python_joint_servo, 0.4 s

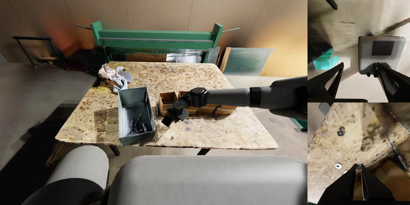R joints -58 42 -81 -108 -27 15 -67, 423 -68 45, 0 0 -100, 69 73 0, 13. L joints 41 16 3 -89 -1 37 -6, 167 234 -341, 14 0 -99, 0 -100 0, 89. Torso joints 706. Base. Camera 63 60 564, 70 -1 -71, -1 -100 0
right.servo_j([-1.015, 0.732, -1.410, -1.892, -0.464, 0.270, -1.167])
right.gripper.move(0.013)
left.servo_j([0.721, 0.287, 0.061, -1.558, -0.010, 0.643, -0.100])
left.gripper.move(0.089)
torso.move(0.706)
base.move(0.000, 0.000, 0.000)

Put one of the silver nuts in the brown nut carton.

right.servo_j([-1.072, 0.758, -1.372, -1.968, -0.376, 0.372, -1.231])
right.gripper.move(0.000)
